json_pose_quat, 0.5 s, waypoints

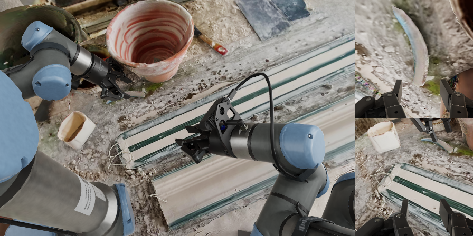R 271 19 144, 21 72 -66, 86 -45 -22, 42. L 447 229 50, 5 -50 -87, 100 10 0, 52. Camera 74 -18 767, 37 9 -93, 10 -99 -6
{"right": {"position": [0.271, 0.019, 0.144], "rotation": [0.294, -0.801, -0.433, -0.290], "gripper": 0.042}, "left": {"position": [0.447, 0.229, 0.050], "rotation": [0.191, 0.649, 0.715, -0.176], "gripper": 0.052}}

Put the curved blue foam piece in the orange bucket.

{"left": {"position": [0.444, 0.234, 0.022], "rotation": [0.175, 0.607, 0.762, -0.143]}}
